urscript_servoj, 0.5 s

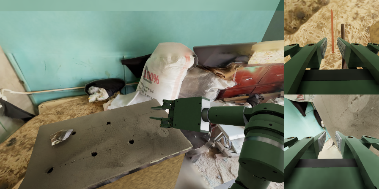R joints 146 -112 51 115 13 -111 -34, 511 -52 586, 64 55 -54, -70 14 -70, 28. L joints -55 -93 77 -123 1 55 -10, 359 608 100, 51 19 -84, 35 -94 0, 29. Torso joints 353. Base. Camera 106 -2 942, 83 0 -55, 0 -100 0
servoj([2.5412, -1.9527, 0.8856, 2.0116, 0.2218, -1.9438, -0.5874]) # right
rq_move(170) # right
servoj([-0.9523, -1.6163, 1.3505, -2.1394, 0.0092, 0.9585, -0.1795]) # left
rq_move(167) # left
set_torso([0.353])
set_base([0.000, 0.000, 0.0000])

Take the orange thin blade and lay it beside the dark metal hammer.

rq_move(166) # right
servoj([-0.8904, -1.6067, 1.3367, -2.2904, -0.0180, 1.0523, -0.1795]) # left
rq_move(134) # left
set_base([0.000, 0.000, 0.0003])
